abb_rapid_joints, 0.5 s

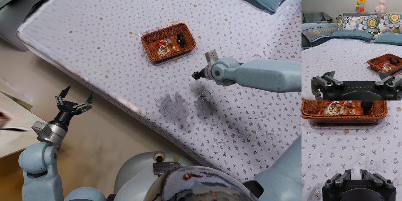R joints 60 51 -121 101 131 -18 19, 552 -214 79, 40 14 -91, 33 -95 0, 23. L joints 94 -61 -71 -135 -42 34 23, 419 318 264, 92 -29 -26, -29 -96 3, 104. Camera 123 46 926, 33 -2 -94, -5 -100 0
T_ROB_R: MoveAbsJ [60.2,51.0,-120.7,101.0,130.7,-17.9,18.5], vmax, fine, tool0;
T_ROB_R: g_MoveTo 22.9;
T_ROB_L: MoveAbsJ [94.5,-61.3,-70.7,-134.5,-42.3,33.9,23.1], vmax, fine, tool0;
T_ROB_L: g_MoveTo 103.6;

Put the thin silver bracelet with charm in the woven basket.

T_ROB_R: MoveAbsJ [62.2,41.4,-124.3,112.8,126.2,-14.8,25.2], vmax, fine, tool0;
T_ROB_R: g_MoveTo 21.8;
